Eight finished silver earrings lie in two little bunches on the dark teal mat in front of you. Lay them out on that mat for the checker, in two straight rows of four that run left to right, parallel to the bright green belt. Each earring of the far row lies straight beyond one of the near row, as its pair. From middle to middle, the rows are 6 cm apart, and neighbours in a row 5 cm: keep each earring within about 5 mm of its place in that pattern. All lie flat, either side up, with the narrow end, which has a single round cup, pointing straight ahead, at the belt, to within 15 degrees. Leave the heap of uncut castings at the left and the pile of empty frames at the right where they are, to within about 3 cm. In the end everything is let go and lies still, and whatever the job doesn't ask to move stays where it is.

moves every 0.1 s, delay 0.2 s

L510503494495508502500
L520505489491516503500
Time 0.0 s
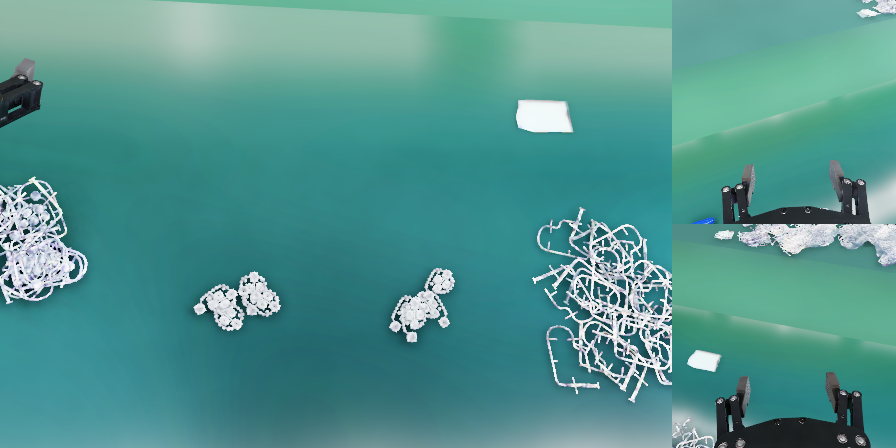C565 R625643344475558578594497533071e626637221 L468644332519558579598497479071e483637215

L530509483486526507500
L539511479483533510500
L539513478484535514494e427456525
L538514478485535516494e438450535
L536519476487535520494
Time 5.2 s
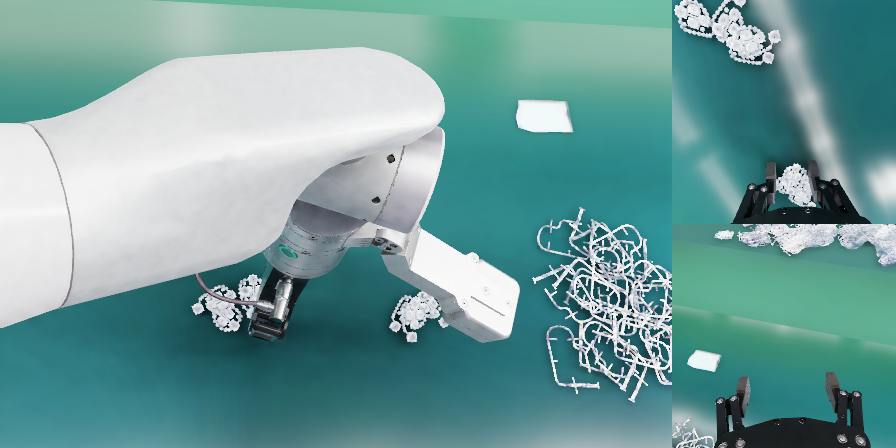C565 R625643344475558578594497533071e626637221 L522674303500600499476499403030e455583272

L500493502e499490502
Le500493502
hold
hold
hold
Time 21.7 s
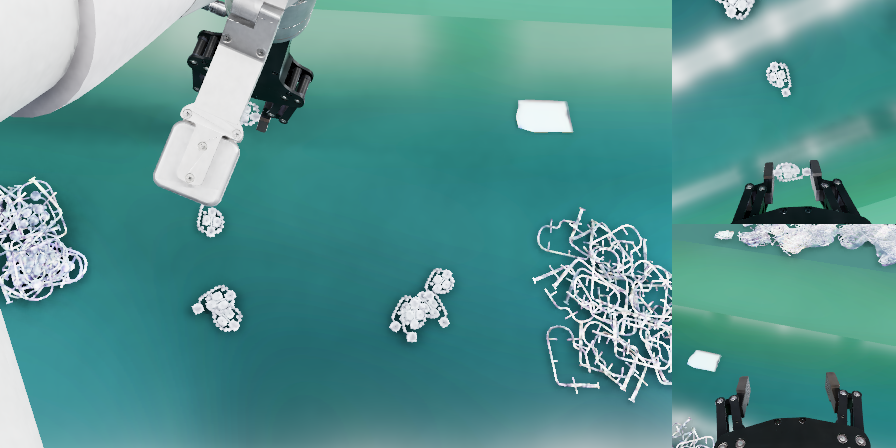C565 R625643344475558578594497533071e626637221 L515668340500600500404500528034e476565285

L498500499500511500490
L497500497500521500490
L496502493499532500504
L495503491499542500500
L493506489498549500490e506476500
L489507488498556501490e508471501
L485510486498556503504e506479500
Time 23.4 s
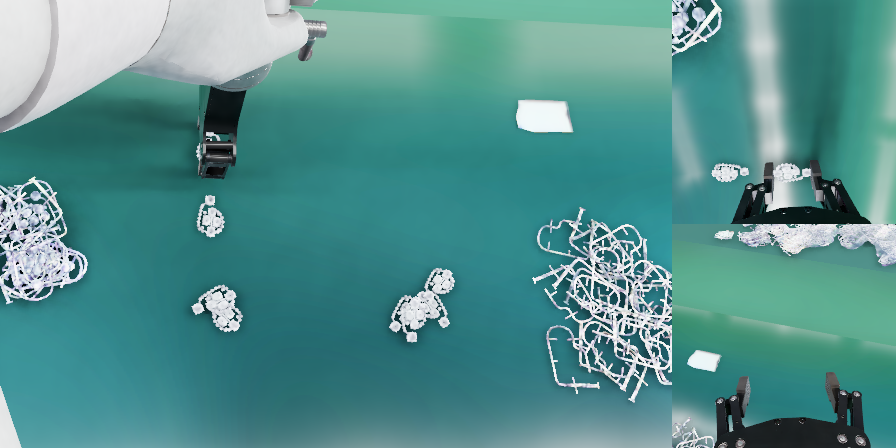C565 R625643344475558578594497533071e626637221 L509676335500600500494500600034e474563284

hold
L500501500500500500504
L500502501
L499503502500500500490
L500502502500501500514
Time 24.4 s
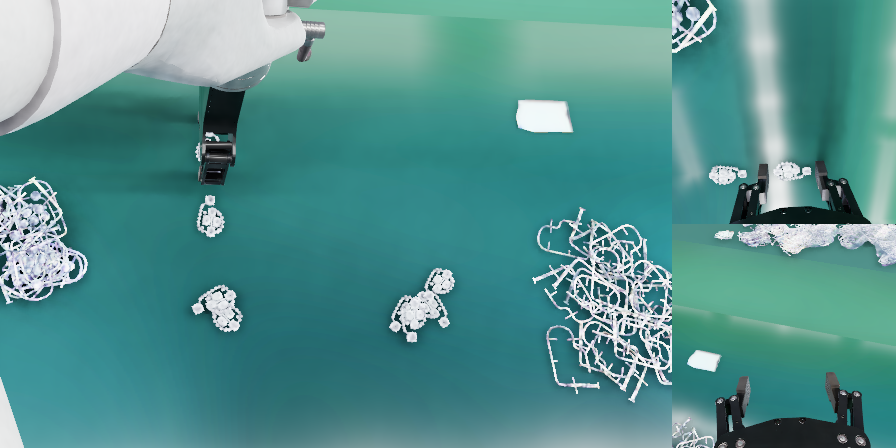C565 R625643344475558578594497533071e626637221 L509677336500600500494500600044e474563284

L500483495500487500500
L501483487500475500500
L503489478500462500500e469517488
L504495472501451500500e460542482
L505502465499448498500
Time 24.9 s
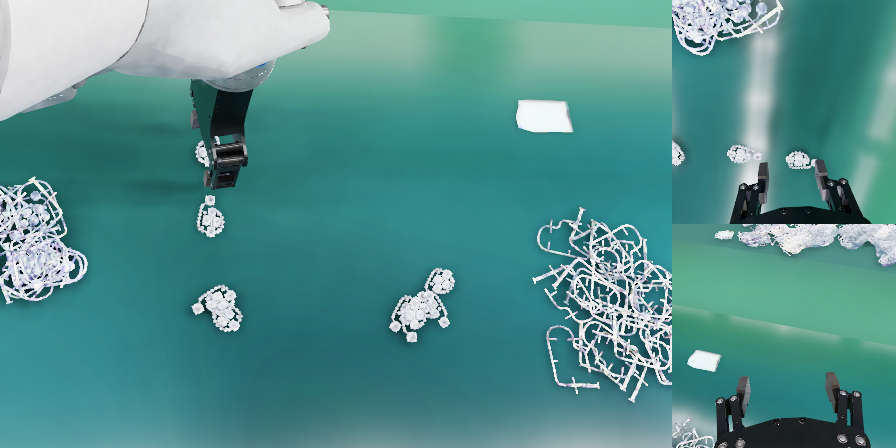C565 R625643344475558578594497533071e626637221 L509671332499600500467500594044e469562282

L502501461499441499500e476512486
L497499454497431501500e478497487
L491498445495419503500e476494485
L483499435491408505500e473497482
L476499425487401506500e471500480
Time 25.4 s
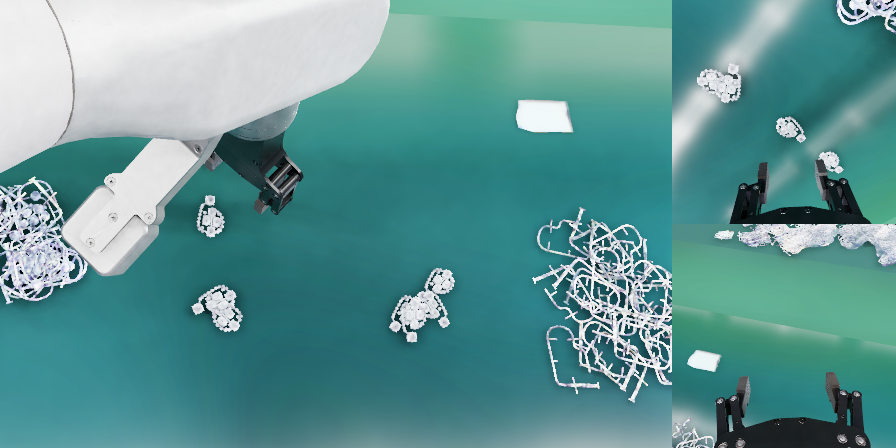C565 R625643344475558578594497533071e626637221 L518671325509599508415504553044e458570276

L472501422484409507500e474502481
L475502425483423506500e479503484
L483502444487451505500e487503489
L491501469492478503500
L498500492498496500500
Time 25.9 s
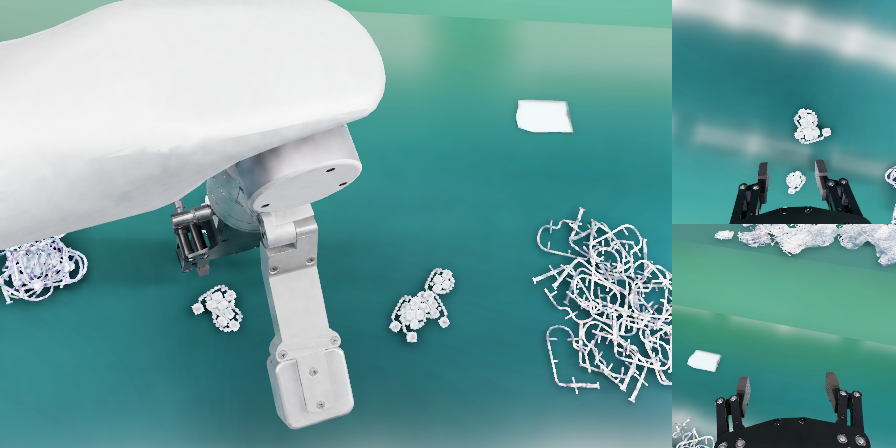C565 R625643344475558578594497533071e626637221 L513671305500600502413501451044e451571271

hold
hold
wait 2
L500507499500504500500
L499515499500507500500
L498516498500504501500
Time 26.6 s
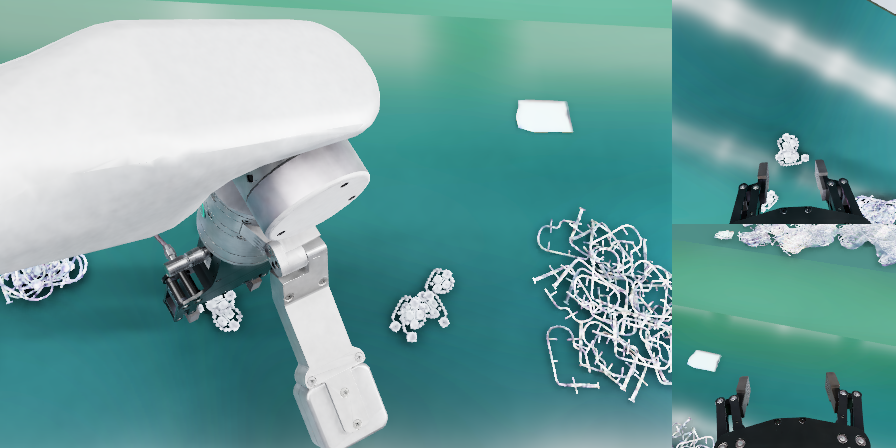C565 R625643344475558578594497533071e626637221 L513671303501600500414501450044e450571270

L499513498
L500508499500500500495e505496505
L499505500500500500495e505493504
L498500503500500501484
L499499502500500501486
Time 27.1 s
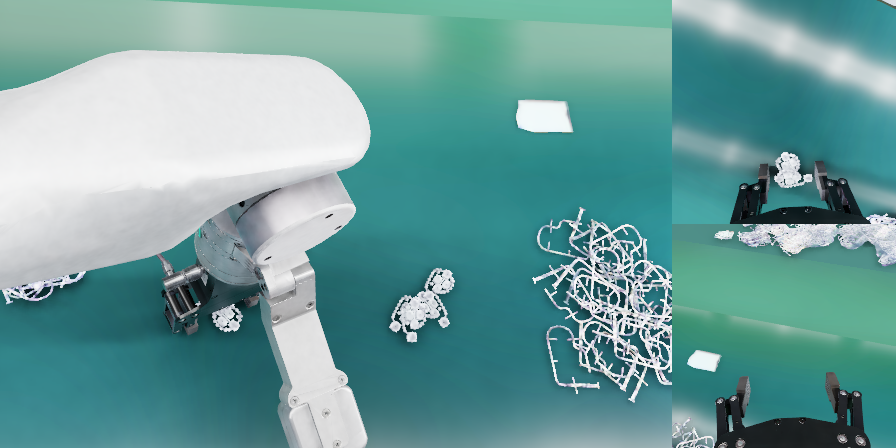C565 R625643344475558578594497533071e626637221 L513677302501600500412501453041e451572271

L499499501500500500492
L499499501500500500494
L499500501500500500494
L499500501500500500494
L500494500500500500504
L500489500
L500479501
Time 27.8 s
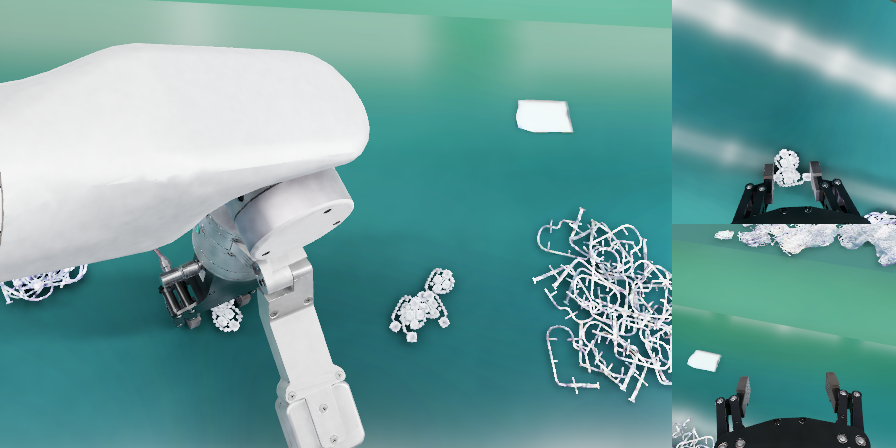C565 R625643344475558578594497533071e626637221 L512677302500600500412500453034e451571271

L500472501
L501481502
L501494502e501492501
Le502495502
hold
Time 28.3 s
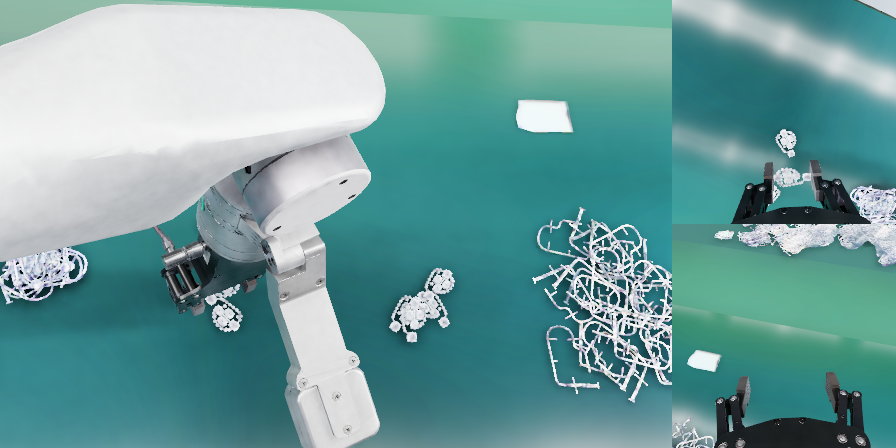C565 R625643344475558578594497533071e626637221 L512668302500600500412500453034e450567270

hold
hold
L502500507500511500500
L504500513500523500500
L506499523501535500500
L507500528501544501500
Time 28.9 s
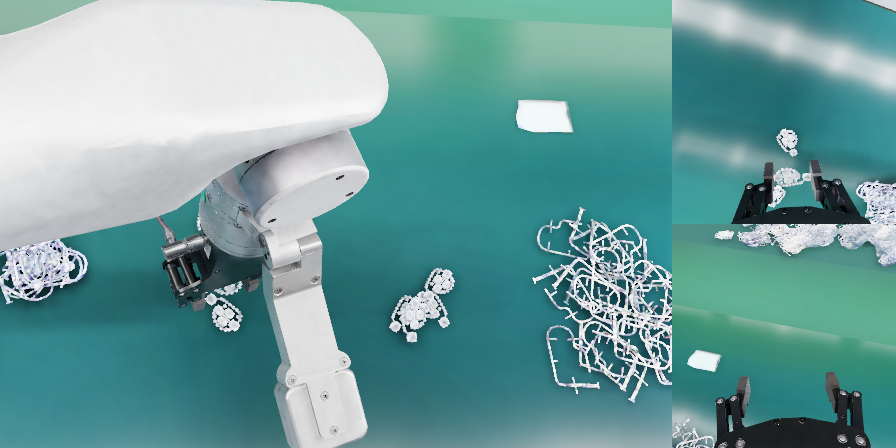C565 R625643344475558578594497533071e626637221 L513668305501600499405500468034e453565272

L507500530501546501500
L508501530500546500500
L508502529500546500500
L509504527499546500500
L510508526498547500500
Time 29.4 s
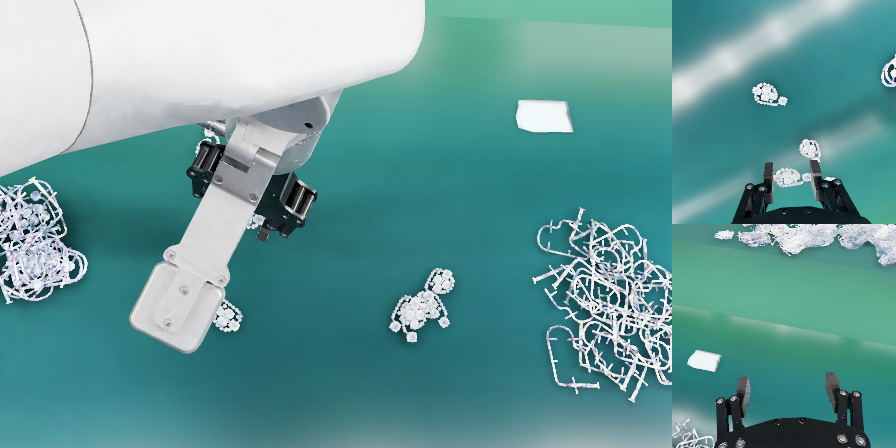C565 R625643344475558578594497533071e626637221 L516668319500600501410500544034e461565278

L509510529498553501500e543479518
L506513530498558503500e553471519
L500513531499563506500e555475518
L493511523498556508500e545485513
L488509515497545509500e533495508
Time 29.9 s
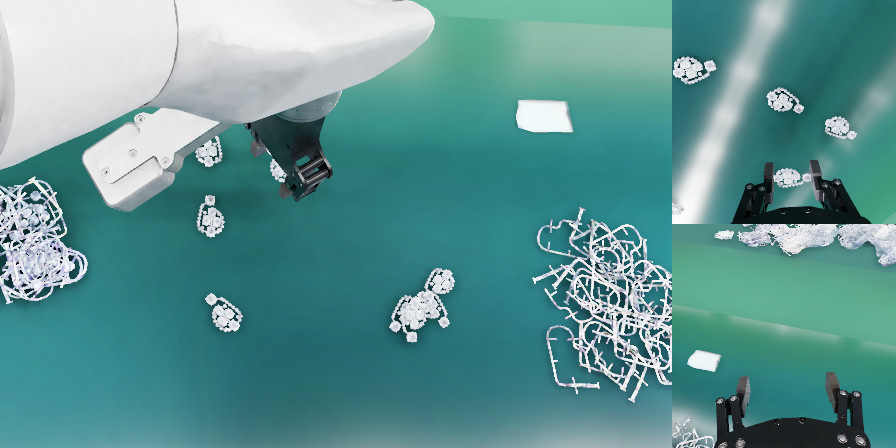C565 R625643344475558578594497533071e626637221 L524673333507600504457499590034e472566283

L489508507498522506500e516503504
L496508503500504502500
L499507499
L500503499
hold
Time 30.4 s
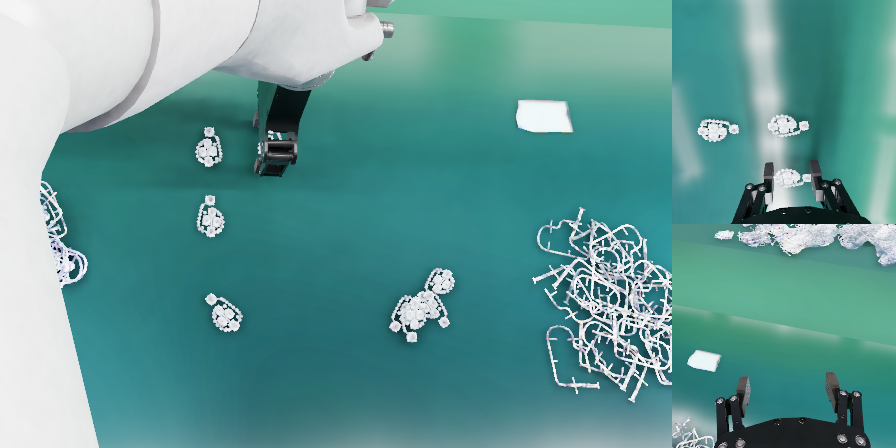C565 R625643344475558578594497533071e626637221 L521676337500600500494500600034e481565286

hold
L499502499
L499503499
L499503499499500500514
L499501500500500500511
L500500500500500500507
hold
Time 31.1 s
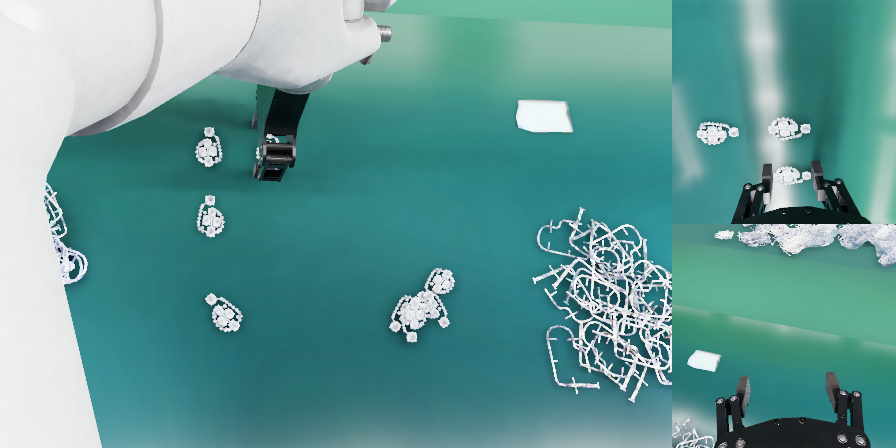C565 R625643344475558578594497533071e626637221 L521677337500600500494500600040e481565286

L499493500
L500487500
L497483489500492500500
L495482476500485500500e470493492
L491489460500478500500e456504486
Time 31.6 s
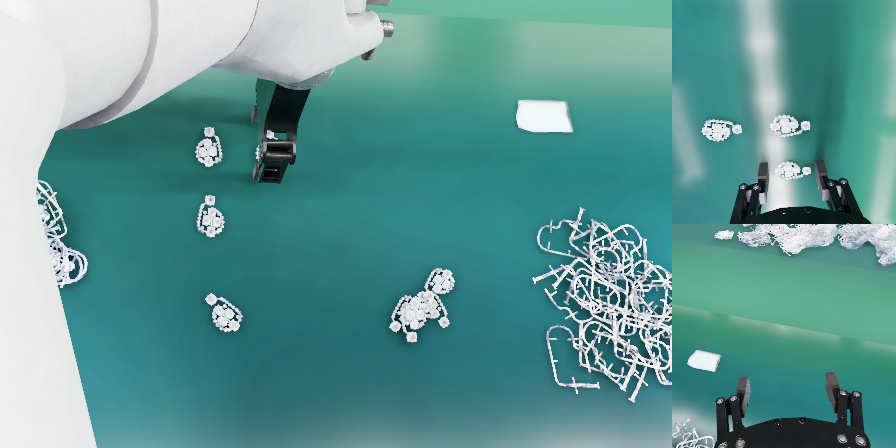C565 R625643344475558578594497533071e626637221 L520673334500600500489500599044e477565284

L492496449500472498500
L490501442499470498500
L490501442499470498500e456527474
L490500448499473499500
L487499449499473501500e476494483
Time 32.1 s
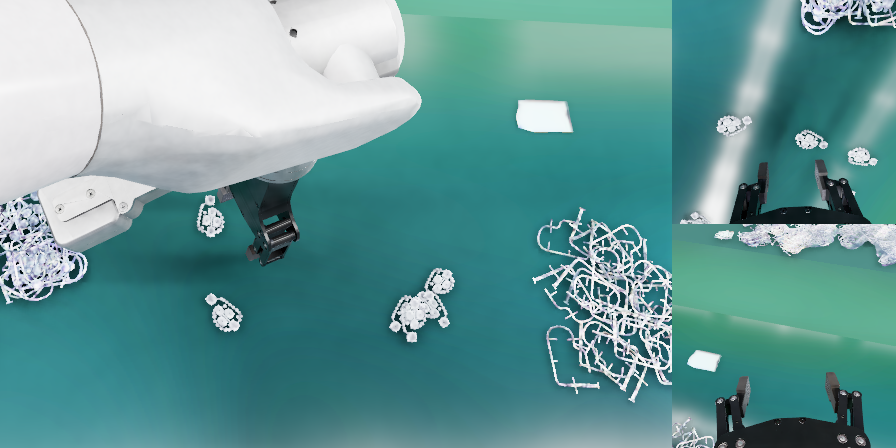C565 R625643344475558578594497533071e626637221 L517671315501600501450499587044e459570277

L489499463499482501500e485490490
L490498481499491503500e493491495
L496498497
hold
hold
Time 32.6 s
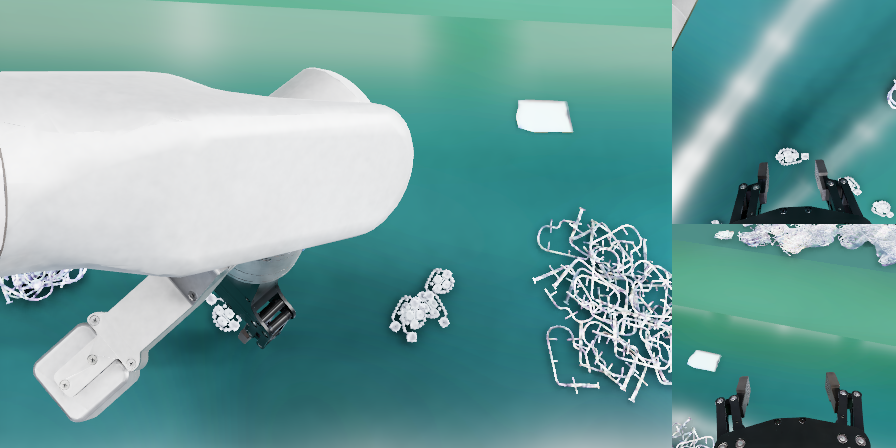C565 R625643344475558578594497533071e626637221 L514671300500600500429500570044e452570271

hold
L500508502
L499517502
L500517498
L500512497e506495505
L500508498e507489506
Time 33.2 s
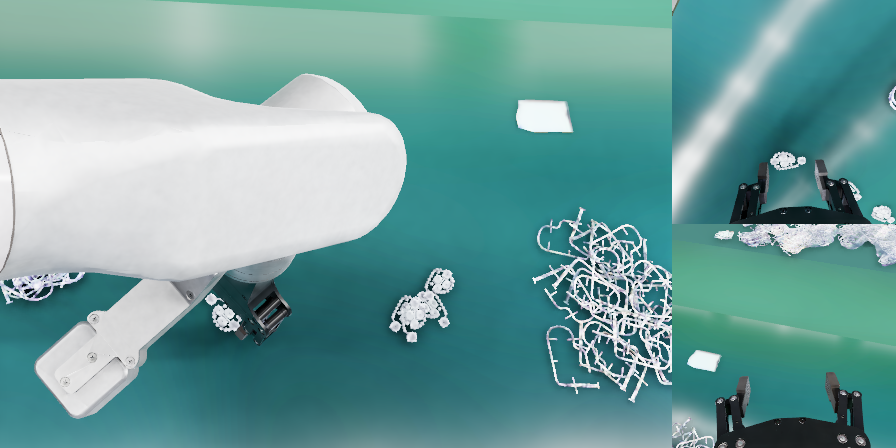C565 R625643344475558578594497533071e626637221 L514674302500600501429499570044e452572272

L498503502
L499501501500501500483
L500500500500501500483
L500500500500500500489
L500500500500500500493
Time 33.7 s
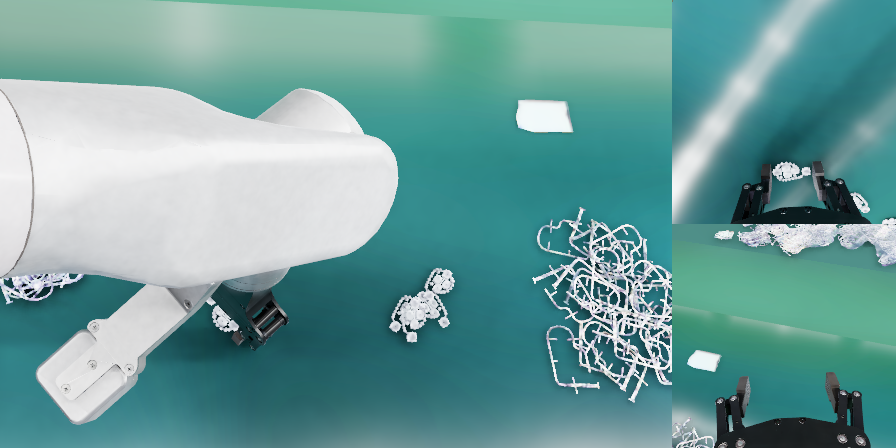C565 R625643344475558578594497533071e626637221 L514677301500600500429500571036e454570273

L500500500500500500493
L500500500500500500493
L500495500
L500489500
L499479500e500476500
L500471501e500469499
L500480503
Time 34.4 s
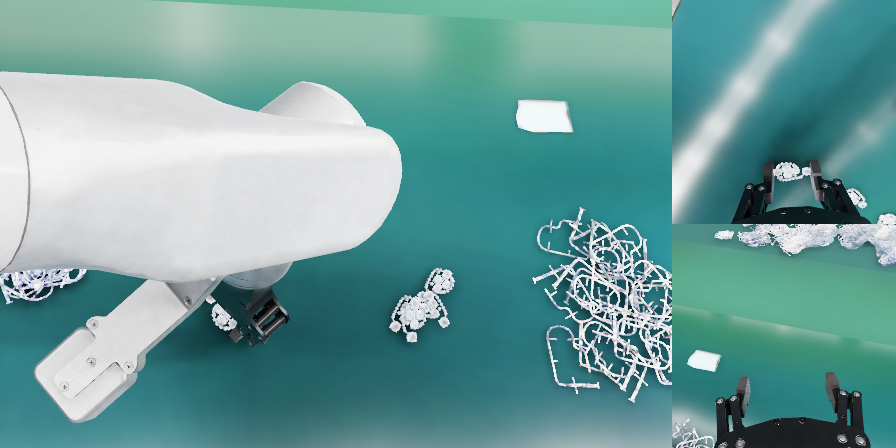C565 R625643344475558578594497533071e626637221 L514674300500600499429501571034e454568273

L500494502
hold
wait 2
L507500513500514500490
L514500527500529500490
L521506538500537500504
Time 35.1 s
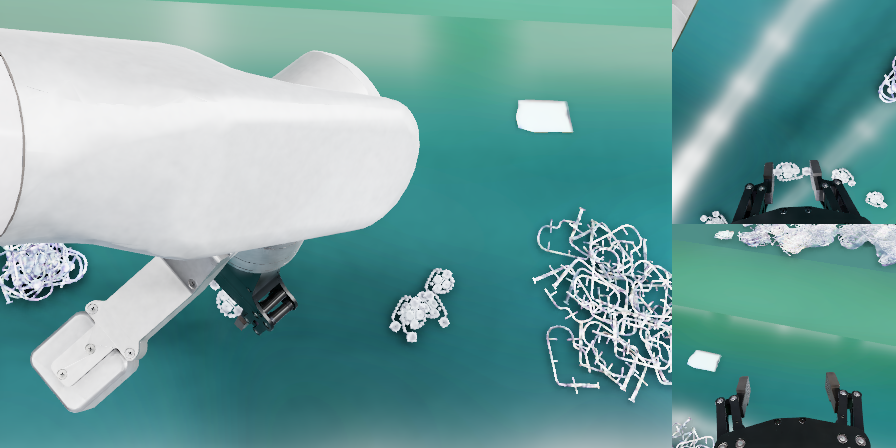C565 R625643344475558578594497533071e626637221 L514668302500600500433500574034e456561274

L524513543499544500500e559475527
L518517539499541502490e558478524
L509518534500535504490e549491518
L502514518500517503504
L499511504500503501500
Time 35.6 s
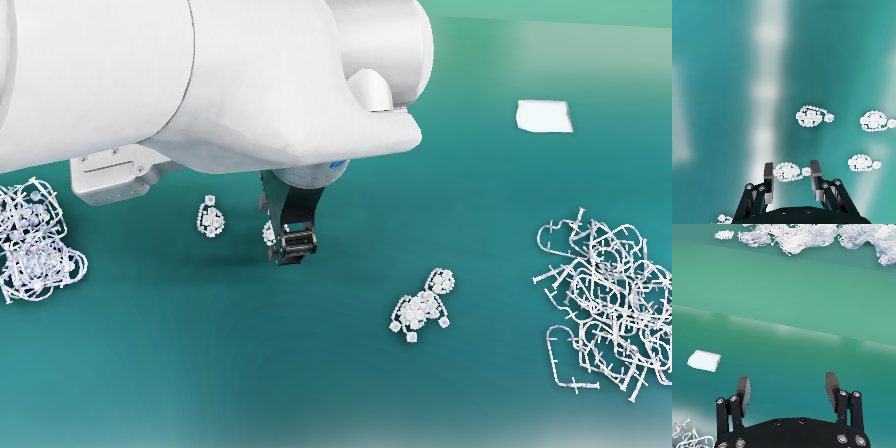C565 R625643344475558578594497533071e626637221 L523674321501600500491500600034e471559282

L499506499500500500490
L500503499
L501501500500500500504
hold
L501501499500500500490e497505500
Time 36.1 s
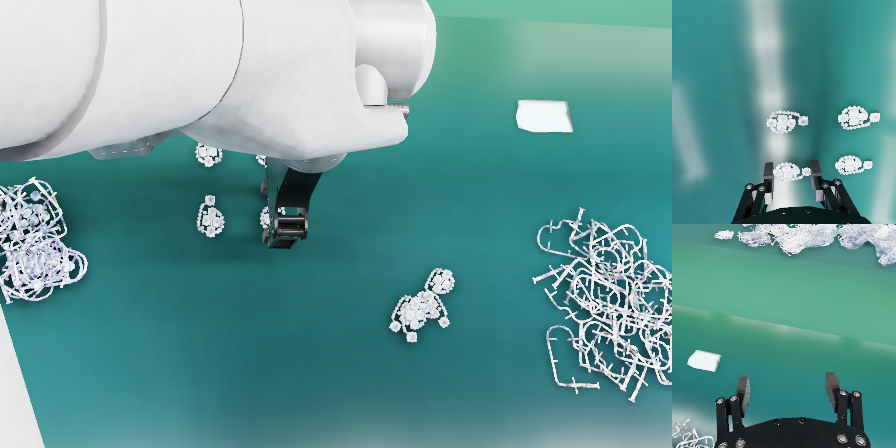C565 R625643344475558578594497533071e626637221 L523676322500600500494500600034e476560284

Le496505499
L501501498499500499504
hold
L499500501500500500490
hold
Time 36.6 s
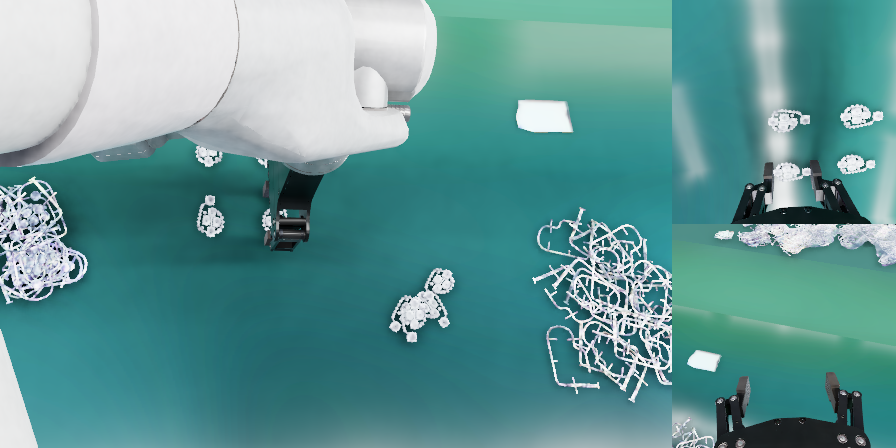C565 R625643344475558578594497533071e626637221 L523676322500600500494500600034e475561284

hold
L500500500500500500504
hold
L500501500500500500490
L501502499
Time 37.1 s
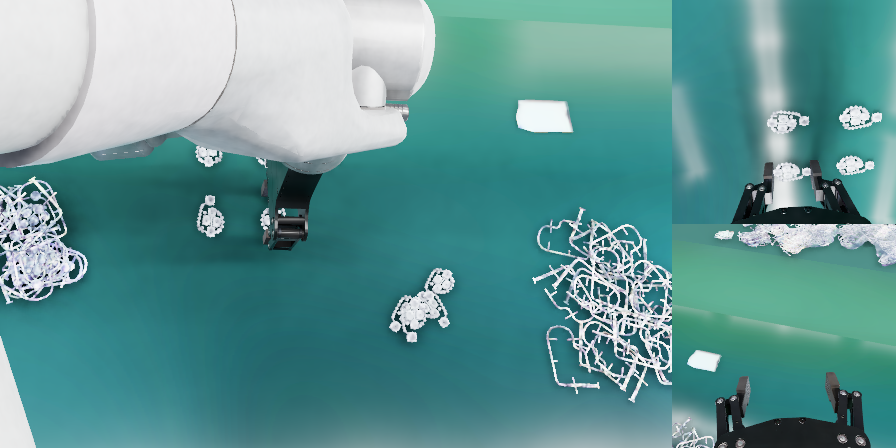C565 R625643344475558578594497533071e626637221 L523676322500600500494500600034e475561284

L501502500500500500514
L500501500500500500511
L501500500500500500508e495506499
Le495507499
L501494498
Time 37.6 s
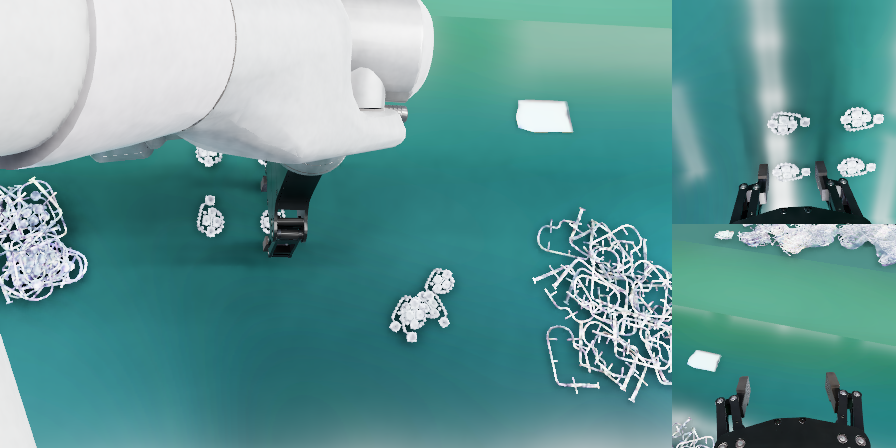C565 R625643344475558578594497533071e626637221 L523677322500600500494500600044e475562284

L499487500
L503483501501488500500
L508483499501476500500
L514491495500463500500
L517498494500453499500
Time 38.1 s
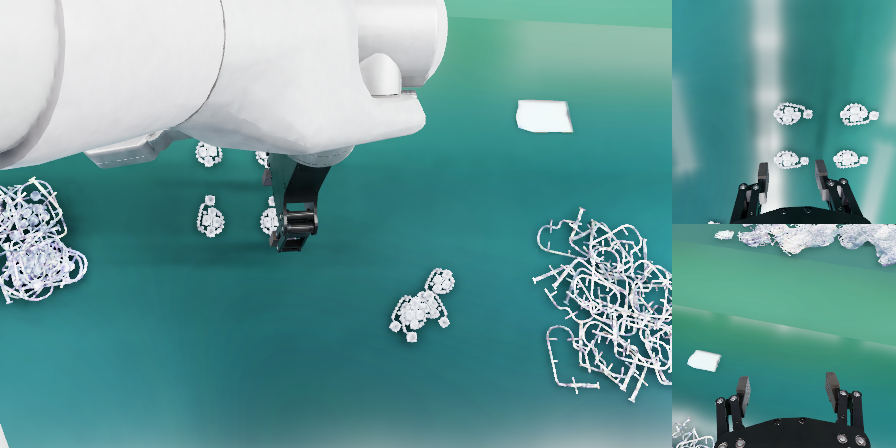C565 R625643344475558578594497533071e626637221 L524672321500600500481500598044e473563283

L518501490499448499500
L516499491499440501500
L515499489497429502496e517487507
L512499485495419504500e518488507
L507498484493412507500e516494506
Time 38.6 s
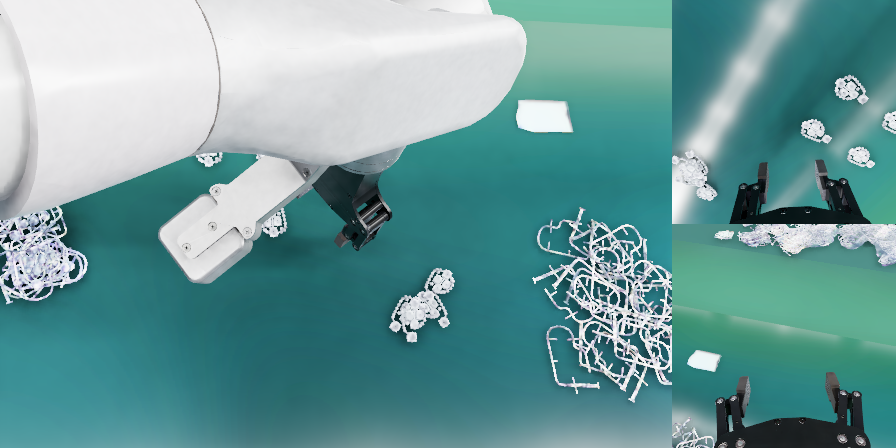C565 R625643344475558578594497533071e626637221 L536671321507600503426503567043e471572283

L504499479491409507500e515501505
L504500475490412507500e513506503
L509500474491419505500e512511503
L516500477493426502500
L520500482496431500500
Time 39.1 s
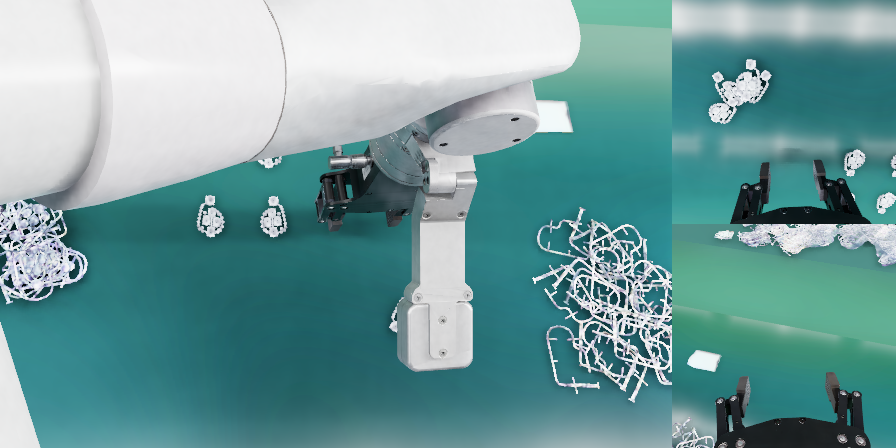C565 R625643344475558578594497533071e626637221 L541671319502600505404503473041e476572284

L522500486498435499495
L523500489500438499495
L523500492501441499495
L523500494500462497500
L514500497500468498500
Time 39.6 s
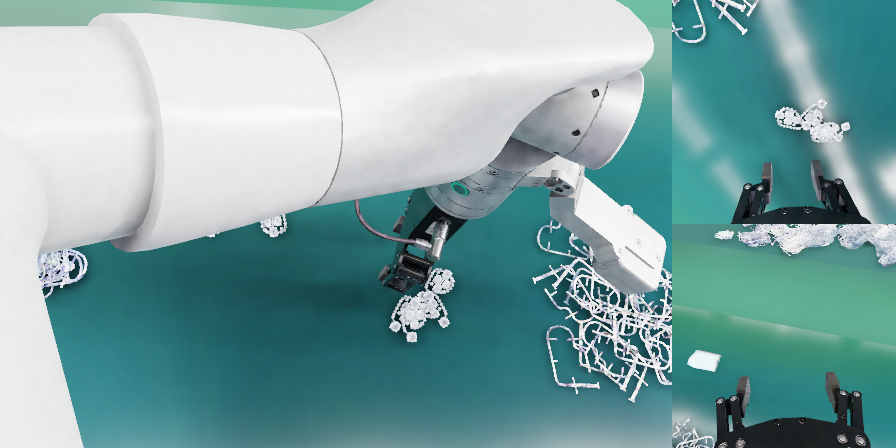C565 R625643344475558578594497533071e626637221 L549671313498600500480500402036e481580285

L510498503502458501500e522452512
L509497506504441503500e523458510
L507497504503434505500e525462508
L503497502501427507500e525466507
L493497502500435510500e523469506
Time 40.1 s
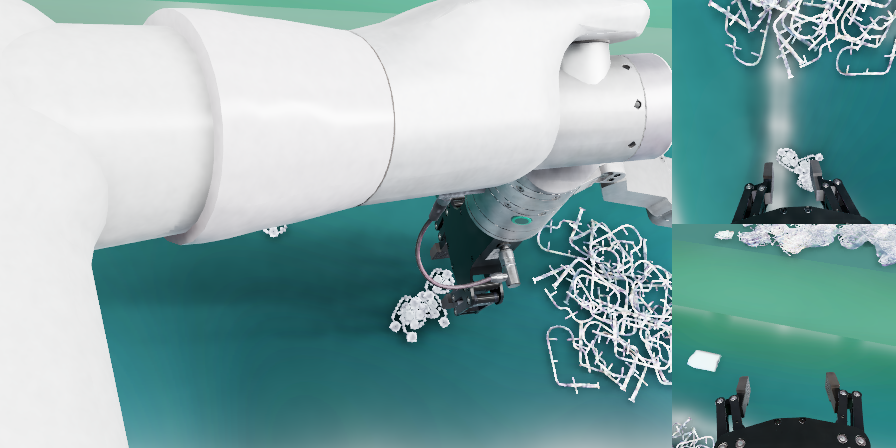C565 R625643344475558578594497533071e626637221 L559671309507600497520496402035e485579286

L483498503499444514500e519474505
L475498503499454515500e515480503
L474499502499465515500e511485502
L478498502499478511500e507490501
L489498505501490506500
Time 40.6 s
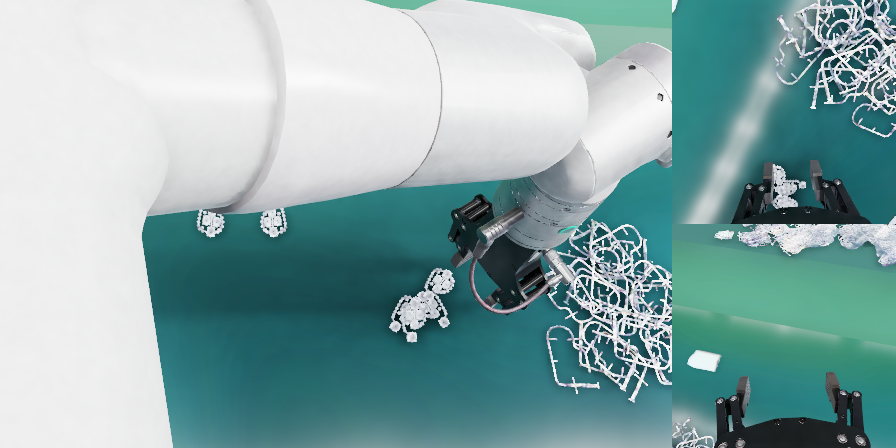C565 R625643344475558578594497533071e626637221 L562671309505600499566496425035e490573287

L498498508503498501500
L502499506
L501499506
L501498506
L501498505
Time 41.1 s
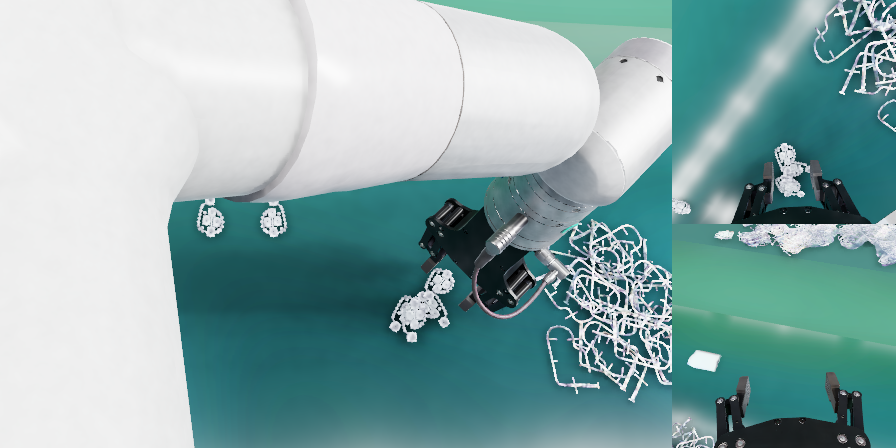C565 R625643344475558578594497533071e626637221 L559671309499600498571499430035e492571288

L501499503
L501500502
hold
hold
hold
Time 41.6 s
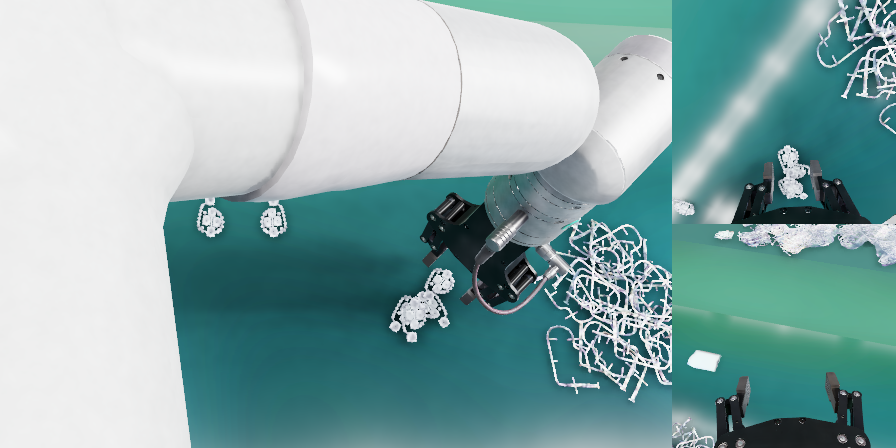C565 R625643344475558578594497533071e626637221 L559671310500600500571500430035e491571288

L500505502
L500510502
L501511500
L500508499
L500506499
L500506499e498512499
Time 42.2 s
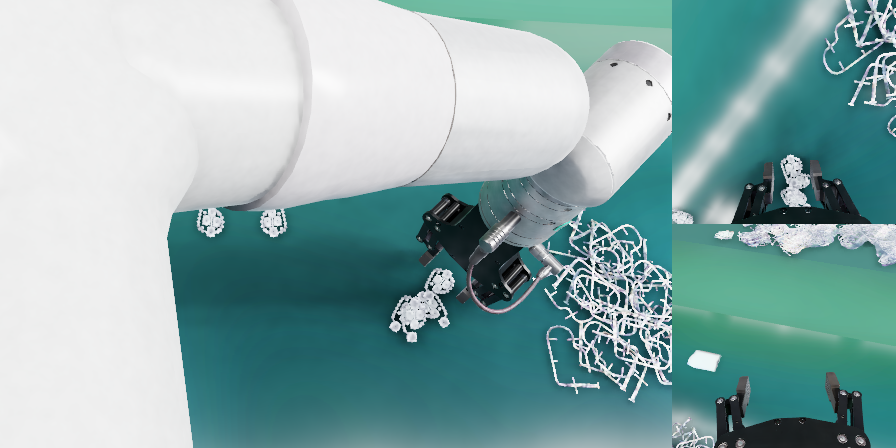C565 R625643344475558578594497533071e626637221 L559674311500600500572500430035e492574288

L500507499e498513498
L501507498
L500505499
L500504499
L500502499
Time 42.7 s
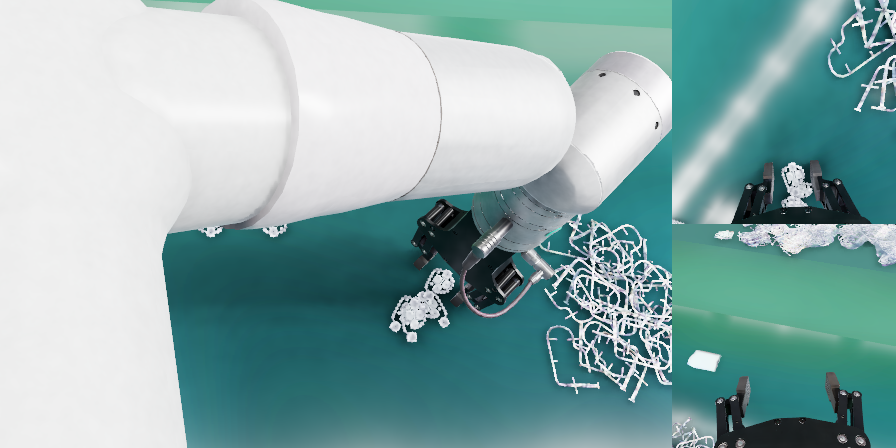C565 R625643344475558578594497533071e626637221 L559677311500600500572500430035e492578287

hold
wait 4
L500501499500500500492
L500501499500500500492
L500501499500500500482
L500501500500500500486
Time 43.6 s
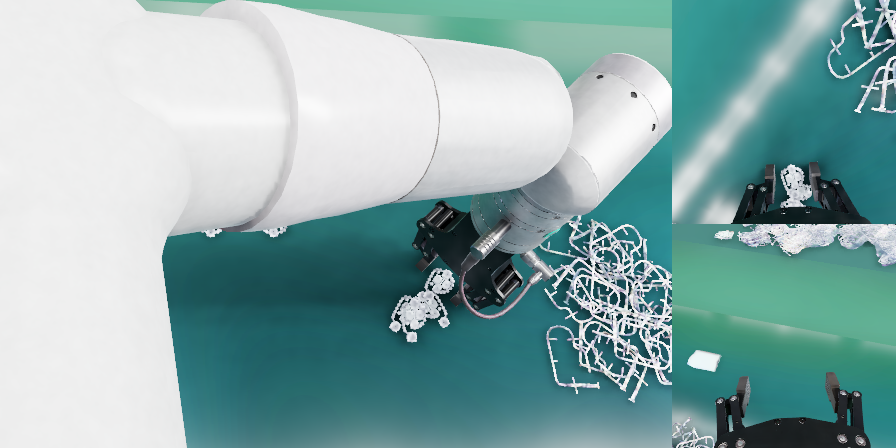C565 R625643344475558578594497533071e626637221 L559677311500600500572500430030e492578287

L500500500500500500492
L500500500500500500494
L500500500500500500494
L500500500500500500494
L500494500500500500504
L500489500
L500477502
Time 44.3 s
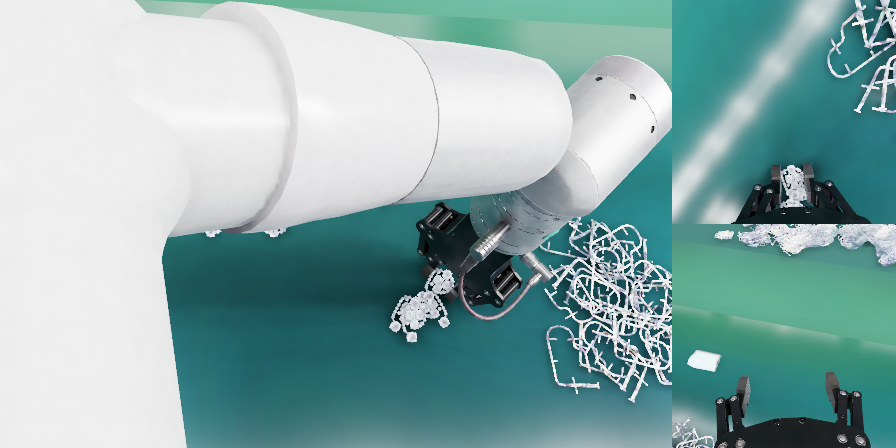C565 R625643344475558578594497533071e626637221 L559677310500600500572500430020e491577287

L500468502
L501478503
L501491503
L500498501
L500498501
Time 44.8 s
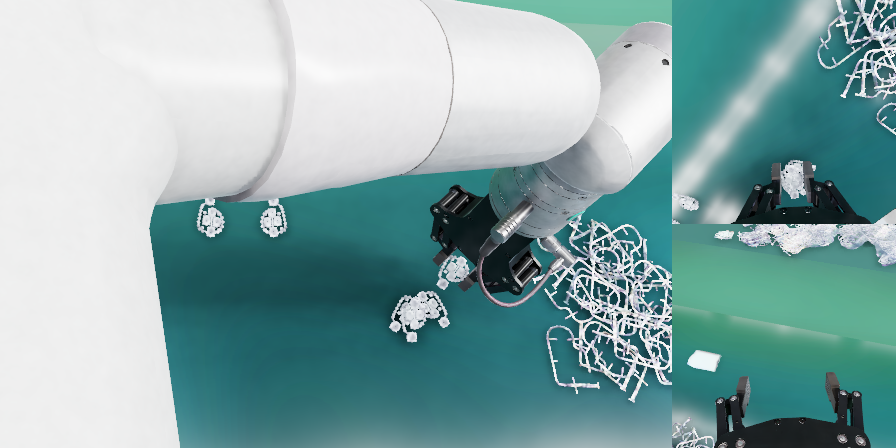C565 R625643344475558578594497533071e626637221 L559669311500600500572500430020e490572287

L500498501
L500498501
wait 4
L497500504500512500500
L493500508500523500500
L488502512499534500500
L485502514498544500500e510460502
L476500521500556502500e519441501
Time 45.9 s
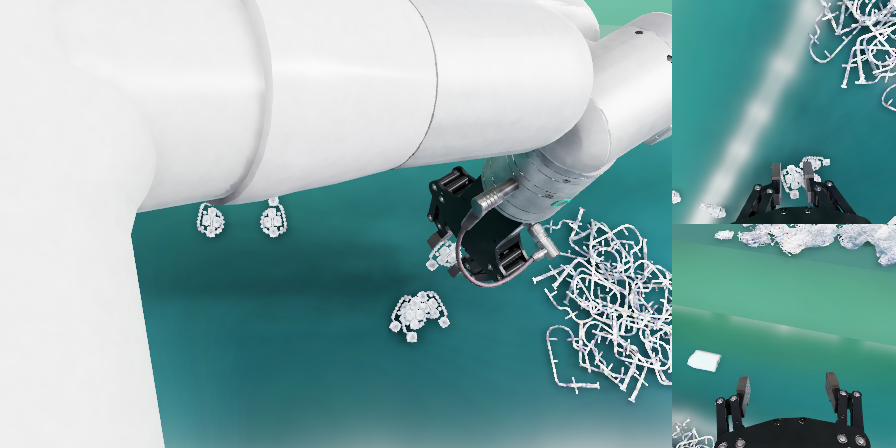C565 R625643344475558578594497533071e626637221 L557668313501600501555501416020e489573287

L467499525500568504500e519442499
L457500525500579508500e514453498
L446500522499586511500e508467498
L439503520500586514500e500482498
L438505521501581515500e495496499
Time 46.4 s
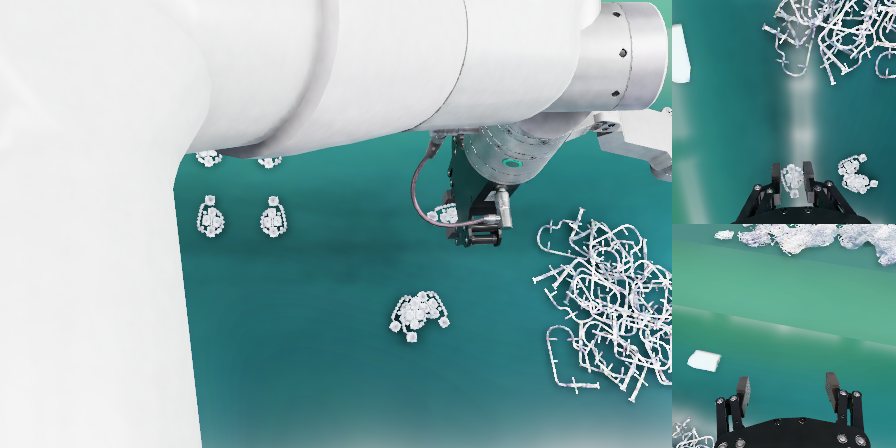C565 R625643344475558578594497533071e626637221 L558669322511599505497505400020e492562288

L447508522501572512500
L461510523500563507500
L472511520500552504500e490524501
L480513516500543502500e486530501
L491513506498526499500
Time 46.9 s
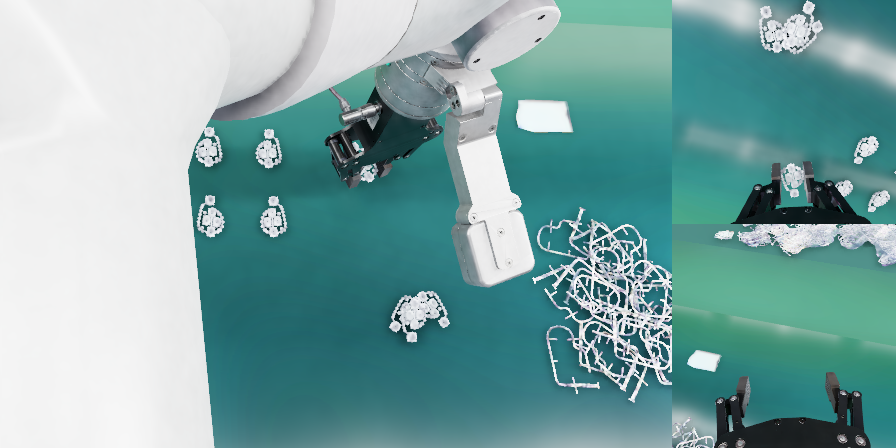C565 R625643344475558578594497533071e626637221 L539671332500600501406500466020e492560288

L496509504499516499500
L497508503500508500500
L498510499e497514499
L500507498e496512499
L501504497
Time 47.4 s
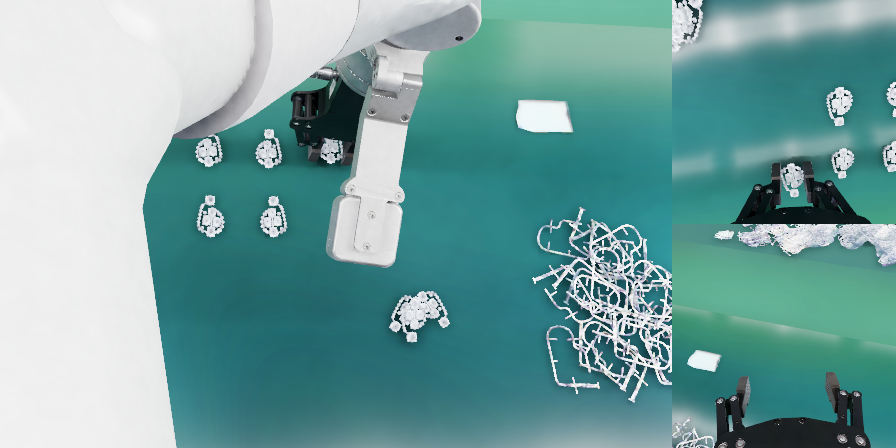C565 R625643344475558578594497533071e626637221 L534675336500600501400500503020e489567288

hold
L499501499
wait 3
L500502500
L500503501
L500502501500500500514
L500501500500500500511
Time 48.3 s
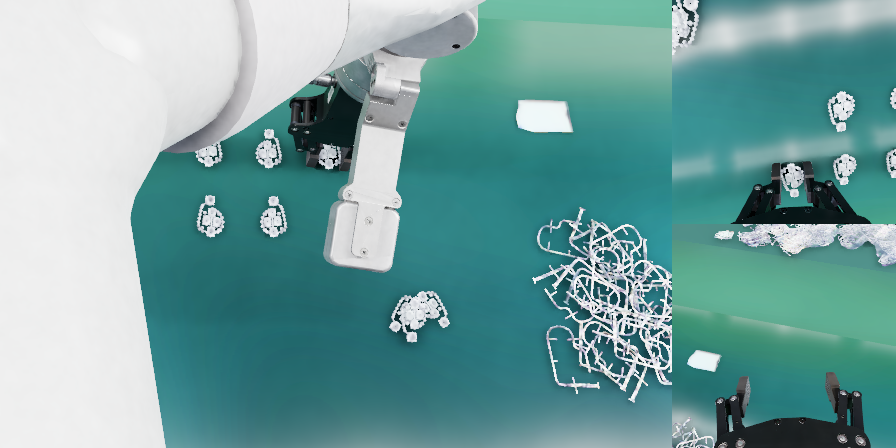C565 R625643344475558578594497533071e626637221 L534677336500600500400500503020e488570287

L500501500500500500507
L500500500e496507499
L500494500e493504499
L502488499
L505483491499488499500
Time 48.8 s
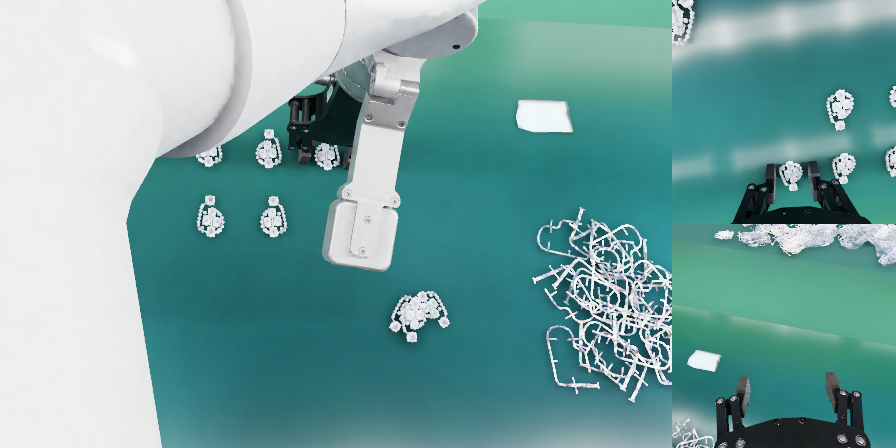C565 R625643344475558578594497533071e626637221 L534677336499600501400499503031e488571287

L509481484499476499500
L513488473499464499506
L518495464499455499506
L519498458498452498507e482511496
L519499457498452497500e482517495
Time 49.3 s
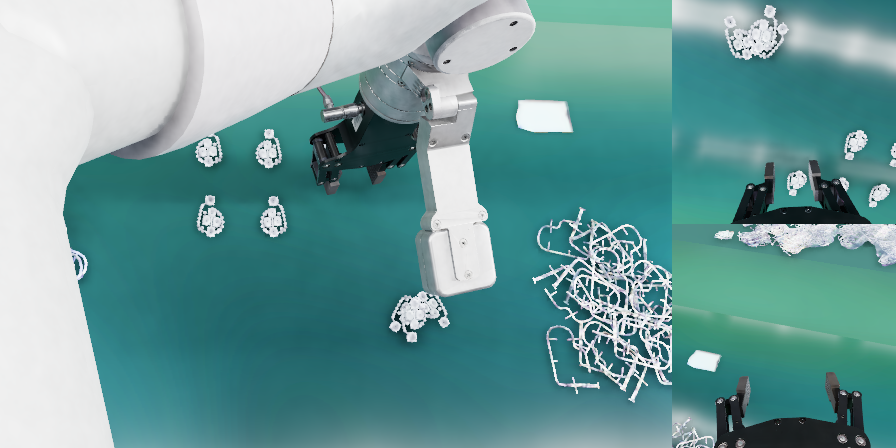C565 R625643344475558578594497533071e626637221 L539671327502600499408501460034e482569286

L520500456498450497506
L521500456499450497500
L518499460499458497505
L514499465499465497500e493532491
L509500480499483497500
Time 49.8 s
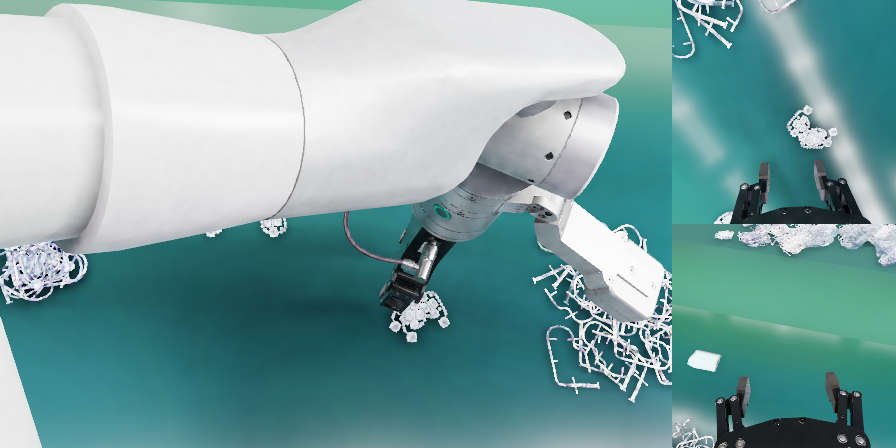C565 R625643344475558578594497533071e626637221 L549671308505600503473504404043e475577284

L503499495
L501499501
L502498501
L502498501
L502499501
hold
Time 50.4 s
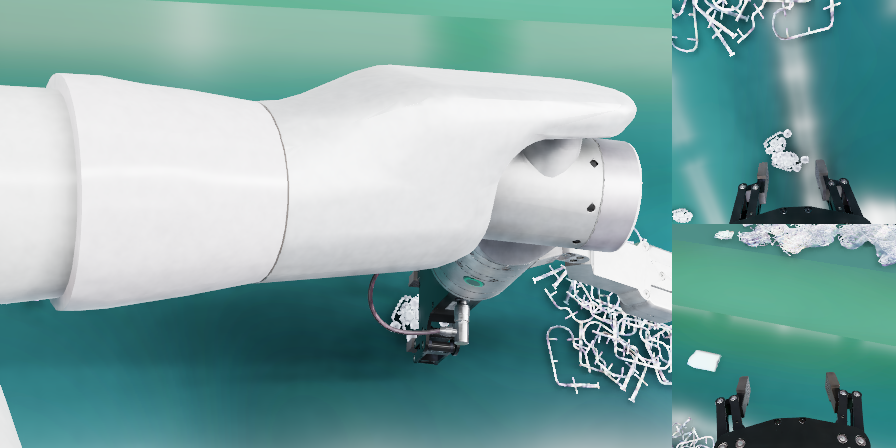C565 R625643344475558578594497533071e626637221 L552671302507600503495504400045e474585282

hold
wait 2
L499506499499499500500
L499512499
L499513499
L499511499
